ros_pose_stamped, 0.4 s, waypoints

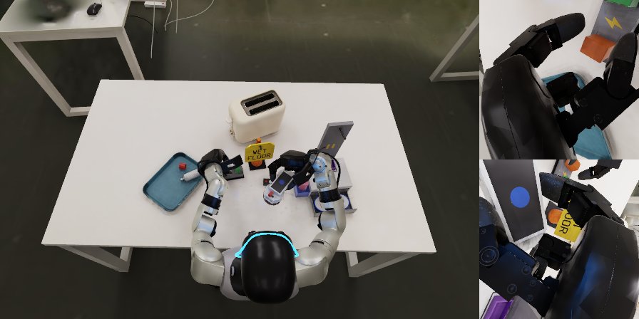R 288 -86 181, -47 26 -84, 47 88 1, 46, tips 3 56 133, 1 112 129, -40 45 61. L 405 101 68, 6 -51 -86, -98 -19 5, 39, tips -4 -62 132, -5 -108 134, -41 -42 56. Camera -120 48 1046, 50 1 -87, 1 -100 0
right_pose: {position: {x: 0.2879, y: -0.0863, z: 0.1815}, orientation: {x: -0.231, y: -0.932, z: -0.074, w: 0.268}}
right_gripper: {position: 0.0458}
right_thumb: {thumb_x: 0.0028, thumb_y: 0.0561, thumb_z: 0.1328}
right_index: {index_x: 0.0008, index_y: 0.1122, index_z: 0.1285}
right_middle: {middle_x: -0.0402, middle_y: 0.0445, middle_z: 0.0609}
left_pose: {position: {x: 0.4052, y: 0.1008, z: 0.0680}, orientation: {x: 0.749, y: -0.606, z: 0.191, w: 0.189}}
left_gripper: {position: 0.0390}
left_thumb: {thumb_x: -0.0041, thumb_y: -0.0622, thumb_z: 0.1318}
left_index: {index_x: -0.0046, index_y: -0.1075, index_z: 0.1343}
left_middle: {middle_x: -0.0408, middle_y: -0.0419, middle_z: 0.0557}

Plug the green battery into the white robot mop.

right_pose: {position: {x: 0.2877, y: -0.0864, z: 0.1815}, orientation: {x: -0.231, y: -0.932, z: -0.073, w: 0.269}}
right_gripper: {position: 0.0000}
right_thumb: {thumb_x: 0.0029, thumb_y: 0.0565, thumb_z: 0.1327}
right_index: {index_x: 0.0007, index_y: 0.1125, index_z: 0.1285}
left_pose: {position: {x: 0.4113, y: 0.0705, z: 0.0720}, orientation: {x: 0.761, y: -0.630, z: 0.118, w: 0.100}}
left_gripper: {position: 0.0469}
left_thumb: {thumb_x: -0.0042, thumb_y: -0.0613, thumb_z: 0.1319}
left_index: {index_x: -0.0046, index_y: -0.1077, index_z: 0.1343}
